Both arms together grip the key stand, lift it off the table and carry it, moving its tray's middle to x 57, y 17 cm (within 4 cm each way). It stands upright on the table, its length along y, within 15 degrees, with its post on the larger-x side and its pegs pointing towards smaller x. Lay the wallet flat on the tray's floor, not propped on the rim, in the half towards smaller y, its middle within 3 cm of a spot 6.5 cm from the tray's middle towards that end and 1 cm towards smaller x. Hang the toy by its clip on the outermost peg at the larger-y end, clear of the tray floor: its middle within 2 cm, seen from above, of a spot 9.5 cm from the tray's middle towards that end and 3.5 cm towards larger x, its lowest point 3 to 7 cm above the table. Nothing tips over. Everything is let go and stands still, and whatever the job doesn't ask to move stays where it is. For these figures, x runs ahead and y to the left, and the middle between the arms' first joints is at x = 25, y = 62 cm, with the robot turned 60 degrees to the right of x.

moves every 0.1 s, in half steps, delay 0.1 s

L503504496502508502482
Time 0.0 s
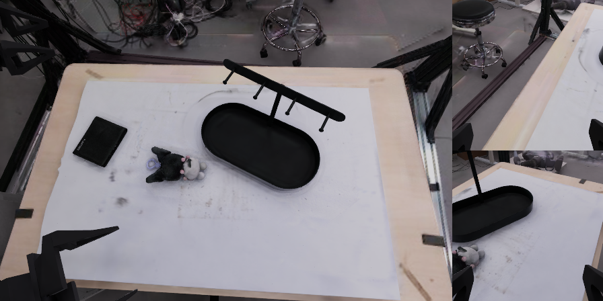C571 R462592239584534542544502410089e317583174 L405594344585537538542498409089e263582273

L503512494505516507482
L505516493510528512491
L505516497509524510500
L505518495510528512500
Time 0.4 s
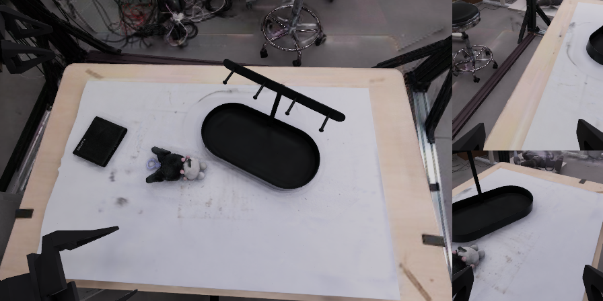C571 R462592239584534542544502410089e317583174 L407595342588539527527504404071e261582281

L503516494509522510500
L506518491510530512500
L502516500510524512500
L507518495512530512500
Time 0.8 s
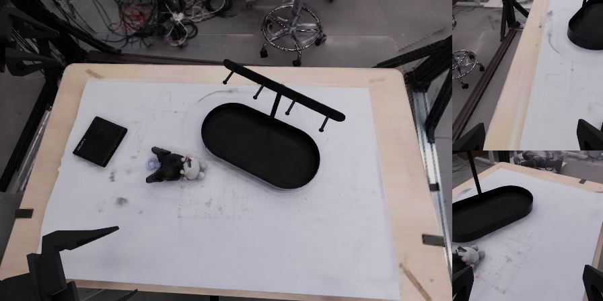C571 R462592239584534542544502410089e317583174 L409598339589543512508511401071e258580295

L504514499511524510500
L507518493512532512500
L504514499511526510500
L509518495512532512500
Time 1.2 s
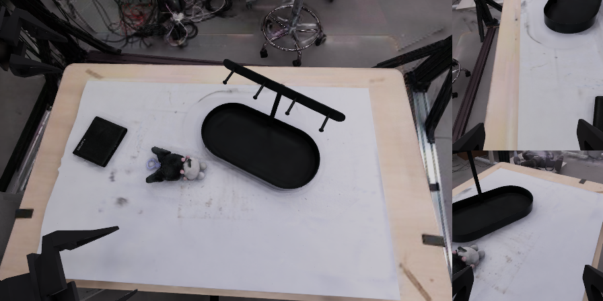C571 R462592239584534542544502410089e317583174 L410601336587549497487518402071e258578310

L506514501511524510500
L509518493514536514500
L511518496516540515500
L509518497514534514500
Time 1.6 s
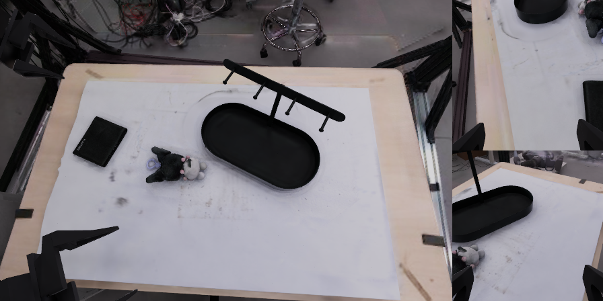C571 R462592239584534542544502410089e317583174 L412605332580557481462522410071e261575326

L512512510518536513500
L514516500518542513500
L509514495512534512500
L514506514515528509500
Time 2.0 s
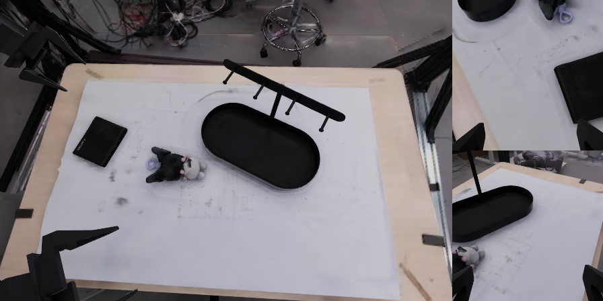C571 R462592239584534542544502410089e317583174 L414607330568566467439526425071e268570343

L511506508511522508500
L509514497510528512500
L509508508511522508500
L512510502512528510500
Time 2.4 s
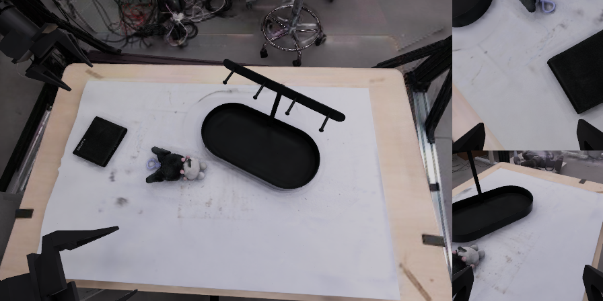C571 R462592239584534542544502410089e317583174 L415610328556572460424526441071e276567351

L515504509511522506500
L514508500511528510500
L513504504511524508500
L512510502512530510500
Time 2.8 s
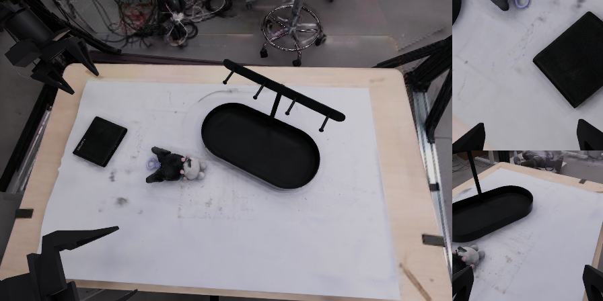C571 R462592239584534542544502410089e317583174 L416613326543579455412525459071e284565357

L515504507509522508500
L516508503511528510500
L516504503509522506500
L517512493512534510500
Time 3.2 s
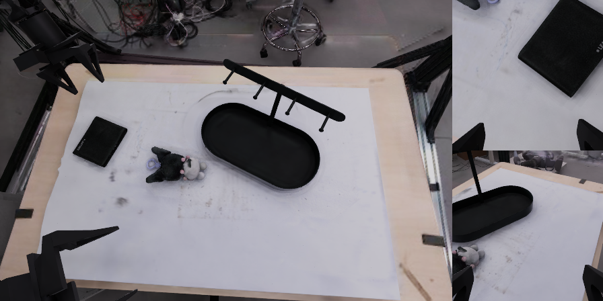C571 R462592239584534542544502410089e317583174 L418615327528584455404521480071e294564361

L520510491514538512500
L518510491512534512500
L530502493512536510500
L526512492516546515500
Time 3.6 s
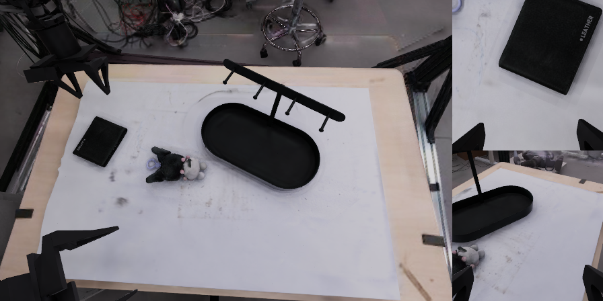C571 R462592239584534542544502410089e317583174 L419618324509590457401513507071e308564361

L526528492518548515500
L531530483514542511500
L522528488509528508500e563488500
L515526494505516505500e543482509
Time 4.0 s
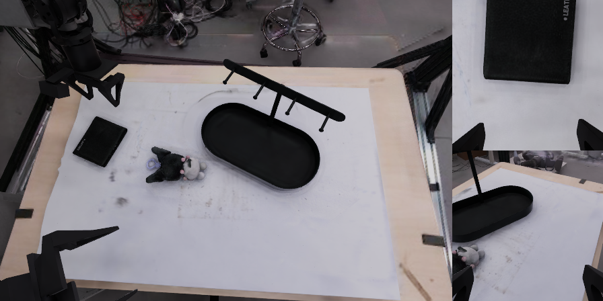C571 R462592239584534542544502410089e317583174 L423625320489594468407502538071e321564360

L507510505504506503500
L508498515
L503496507
hold
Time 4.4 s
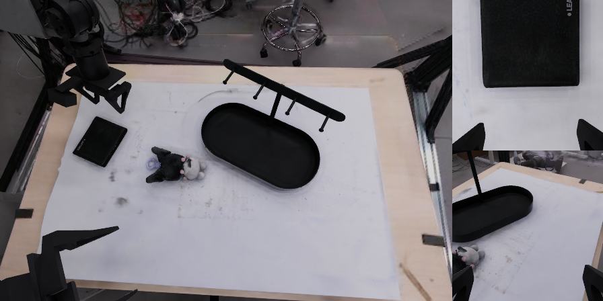C571 R462592239584534542544502410089e317583174 L424627321487594469409501541071e326562361

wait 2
L498516500
L496528497
L495540495
L492546488e504500499
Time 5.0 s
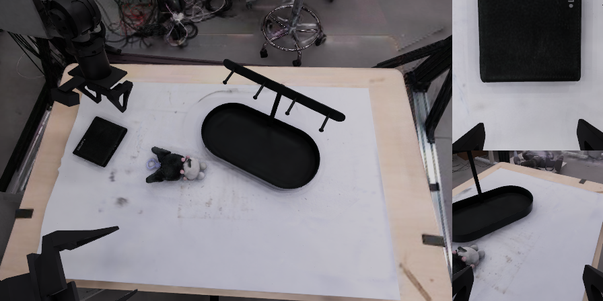C571 R462592239584534542544502410089e317583174 L423630322488595470408500540071e325563361

L491540482e506500499
L492528485
L502510488
L497510483
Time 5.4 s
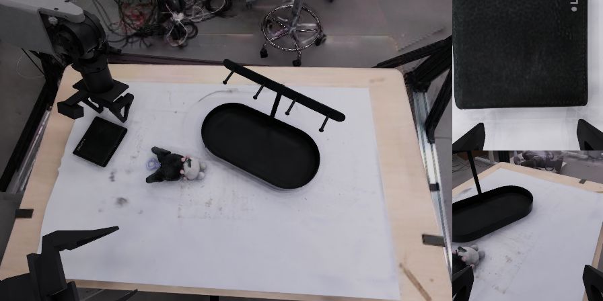C571 R462592239584534542544502410089e317583174 L421637319486594470409500541071e325564360

L488506478498492500500
L479504480498482502500
L467504476498474502500
L463504478500470502500
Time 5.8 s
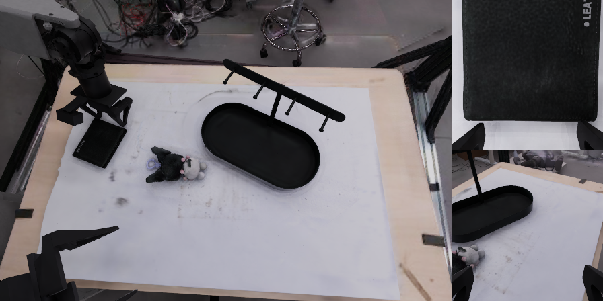C571 R462592239584534542544502410089e317583174 L420637315491594468405501530071e321565359

L458506471500466502500e446504505
L457506464498464502500
L458506461498464502500
L456508458498464502500
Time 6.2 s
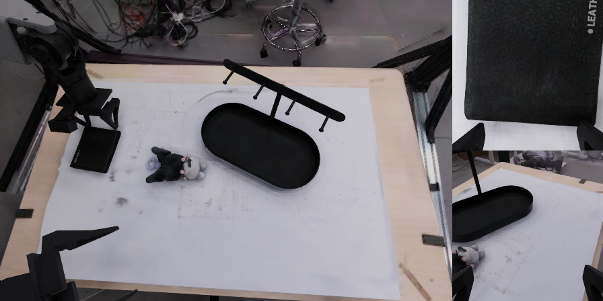C571 R462592239584534542544502410089e317583174 L414637311500595467400502504071e312566359

L459508453498464502500
L460508449497462504500
L463508445495462503500
L465508441495464503500
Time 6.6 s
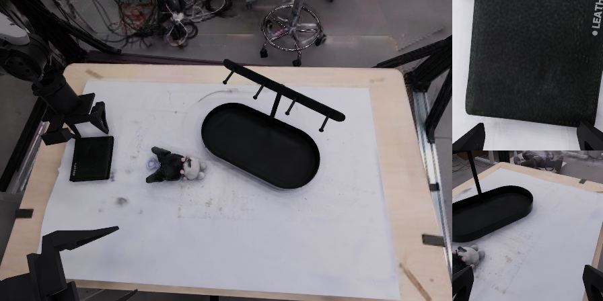C571 R462592239584534542544502410089e317583174 L410636304511595470403503476071e303569356

L467510440495464505500
L471508432493466505500
L475508429493466503500
L477508429493468503500e458544422
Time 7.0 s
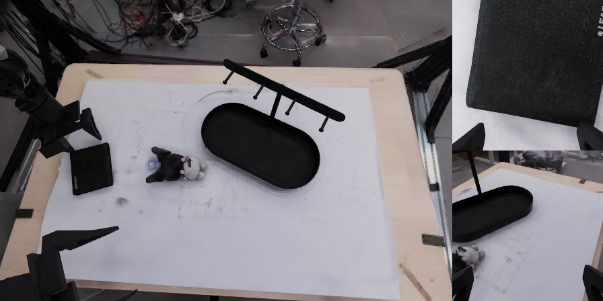C571 R462592239584534542544502410089e317583174 L408636297520595474413504451071e296574348

L481508434493472503500e463542417
L486508441495474503500
L488506451493482503500
L490506462495486503500
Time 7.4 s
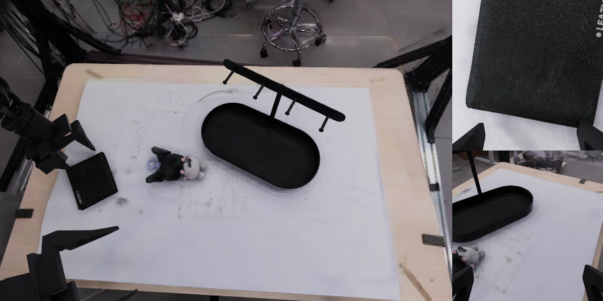C571 R462592239584534542544502410089e317583174 L407636289524594476424503435071e290581335

L487502482498494502500e475520443
L482500485
L475484494495502503500
L480468513
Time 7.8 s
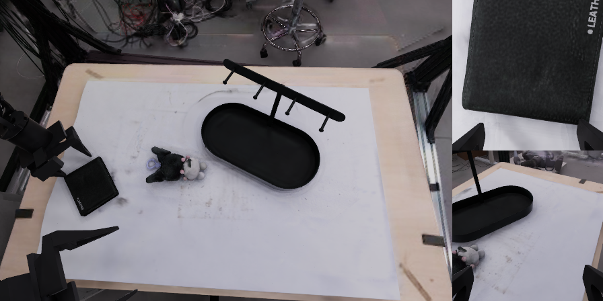C571 R462592239584534542544502410089e317583174 L404636286523594475425501434071e286583328

L483446519e474504475
L485434516
L489458494
L493486481e491506478
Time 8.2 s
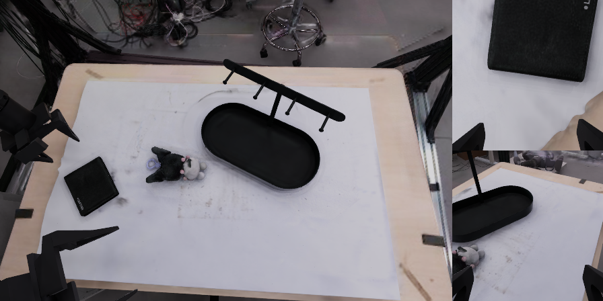C571 R462592239584534542544502410089e317583174 L401624290523594476425502434071e283583326

L499502496e495504483
L497504495
L499502496
hold
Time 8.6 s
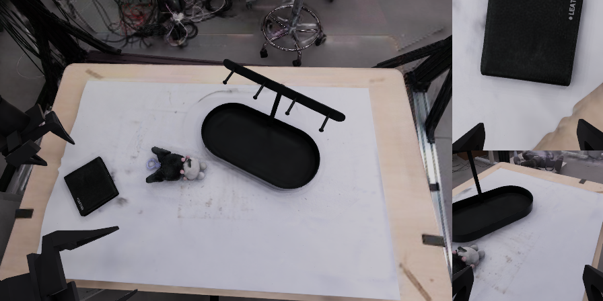C571 R462592239584534542544502410089e317584174 L401625290523594476425502433071e283584324

hold
R513504506497500504460 L513494506496498497464
R526510512497500506460 L528488513495496495464
R559516526494498511460 L562474527491494490478e535522451
R583524536491498517480e609536526 L589464535488492486500e557528439
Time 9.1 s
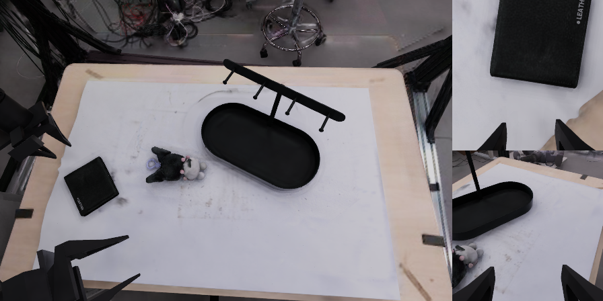C571 R466595241582540541544502410038e324586177 L405623292525593473426500432032e287585321

R602526543489498518500e634536534 L616452544487488482500
R611524549487498518500e645530540 L619448540485490481500
R617528550487498520500e650524551 L617448540485492481500e592516459
R623532555486496524500e657514557 L615450550487490480500e595514455
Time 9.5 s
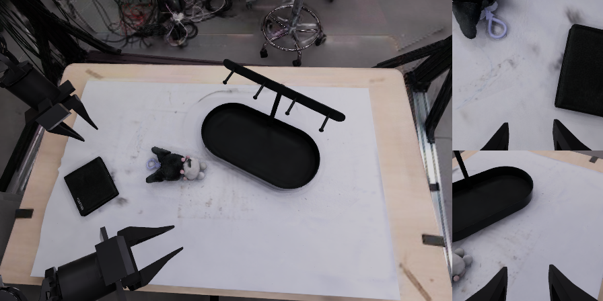C571 R482601248576552539545501411033e343591183 L427614302539586467432502427034e301589313

R629534556486496526500e666506560 L618450544485488481500
R636536559486496526500e676494566 L618448532483490481500
R644538562483496528500e683484569 L619446542487490482500
R649540565483496530500e730458496 L617446550487490482500
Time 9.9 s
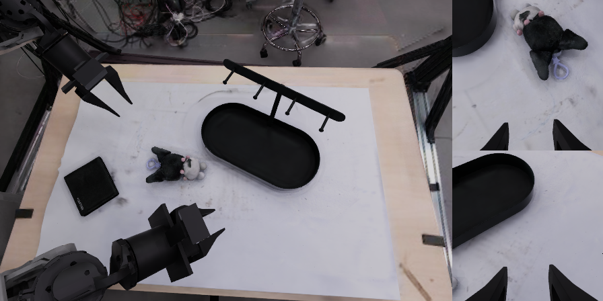C571 R498608255568564536546500411033e365591189 L449606312552577463438503421034e319590308

R655542568481496531500e759432466 L616446546485492481500e607482481
R667544558476496533500e778408463 L616444544485490481500e607478481
R683548543472500534500e782386484 L617444540485490481500
R696552539469500537500e785362515 L615444537487492482500
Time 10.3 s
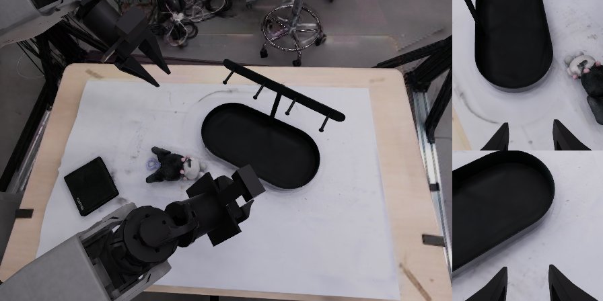C571 R511613267558573536550503413033e387587190 L471597321563566459444502417034e338586306

R699552535469502537500e777348542 L605448540488492484500
R702552532469502539500e768332573 L593452538488492484500
R692542516470504536500e741336575 L565464523492496488500e547474524
R680534504472506532500e716340577 L543478511495498493500e526482527
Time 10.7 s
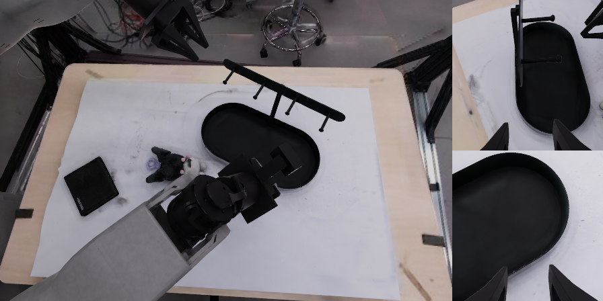C571 R521620276549580534553504415033e407579193 L490588329573555459450501414034e352580307

R660518486476508524500e682358563 L515492507
R640506475479510519500e648378551 L504500515
R617496469484510513500e617400540 L498502510
R593488467487510508500e585424526 L499500504
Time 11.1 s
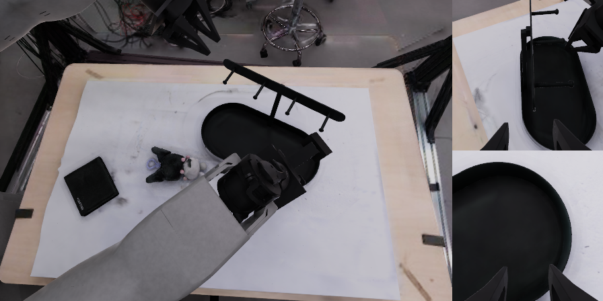C571 R533625278541587528552502415033e422568199 L492587329573554457449501414034e355579309

R568482471491508503500e556448515
R540482480e527474507
R513490494
R498506500
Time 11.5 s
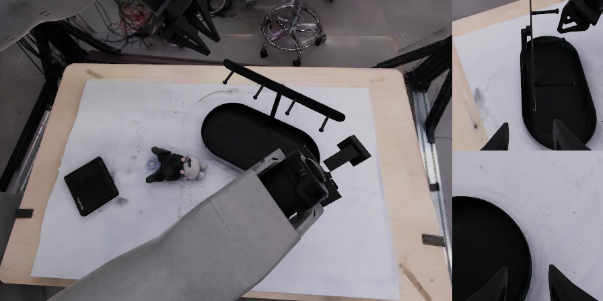C571 R542621275542588524549500413033e430561201 L492587329573554458449501414034e355579309

R496508497
R496506499
hold
hold
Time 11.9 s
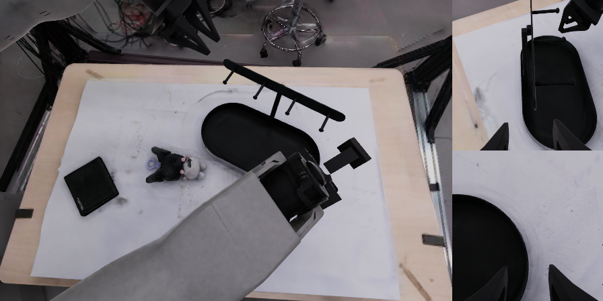C571 R542622274541588523549500413033e430561201 L492587329573554458449501414034e355579309

hold
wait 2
R500520502 L512512490
R498536502 L519522481
R496544499 L520526477
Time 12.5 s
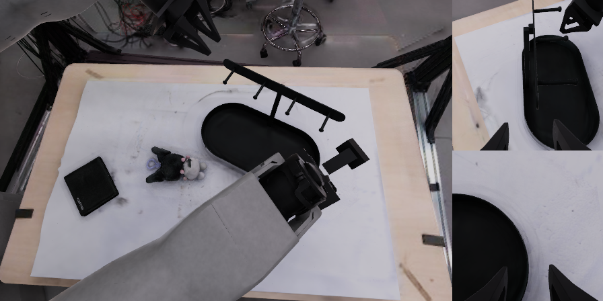C571 R542626274542588523549500413033e430561201 L493590330573555459450502413034e355578309

R498524502 L514512476e505496507
R502516502e510490500 L515504482e506494515
R506516501e514486498 L514504490
R511512496 L513508506
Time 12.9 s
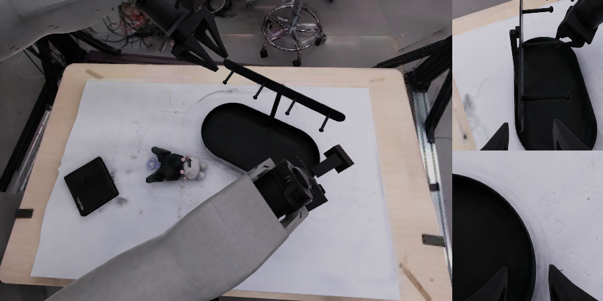C571 R539633276540589523550500414033e430561202 L496592324572554458449501414034e356578309

R515504492 L512508498
R513504496 L512506492
R510506500 L512504492e506494513
R506510499 L512504490e505494517
